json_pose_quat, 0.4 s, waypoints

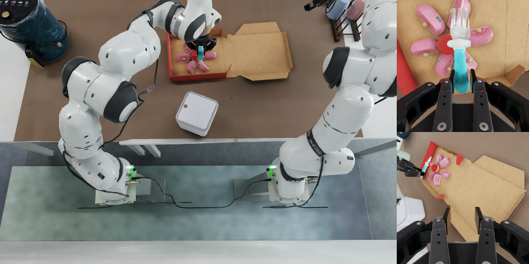R 624 -450 267, -6 71 -70, 51 -58 -63, 39. L 516 -4 116, -1 -3 -100, -8 -100 3, 27. Camera -156 16 1131, 27 0 -96, -1 -100 0
{"right": {"position": [0.624, -0.450, 0.267], "rotation": [0.381, -0.885, -0.257, -0.077], "gripper": 0.039}, "left": {"position": [0.516, -0.004, 0.116], "rotation": [0.014, 0.999, -0.041, -0.003], "gripper": 0.027}}

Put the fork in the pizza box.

{"right": {"position": [0.624, -0.450, 0.266]}, "left": {"position": [0.504, -0.077, 0.119], "rotation": [0.000, 1.000, 0.000, -0.001], "gripper": 0.000}}
